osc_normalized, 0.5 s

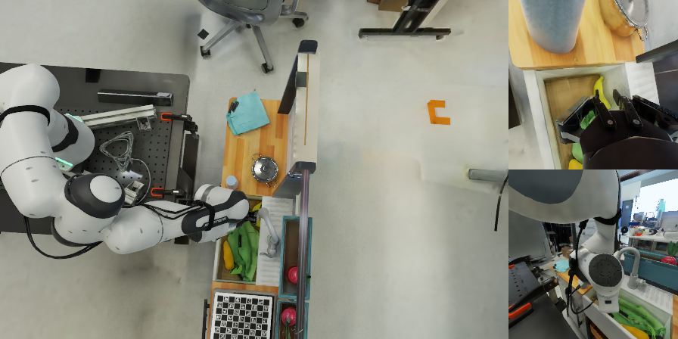R 601 -136 -36, 49 31 -81, 87 -15 47, 38. Camera 620 -272 1318, -2 22 -98, 99 10 0

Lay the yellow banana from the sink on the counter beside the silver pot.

[0.056, 0.005, -0.132, -0.002, -0.047, -0.015, 0.15]
